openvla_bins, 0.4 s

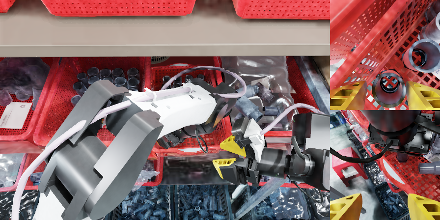R 130 102 532, -81 -4 58, 47 -64 61, 46. L 3 57 646, -43 19 88, 72 -52 46, 41. Camera 617, 0 -58 -81

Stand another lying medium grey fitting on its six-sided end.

128 128 128 128 128 128 125 127 129 128 128 127 128 113
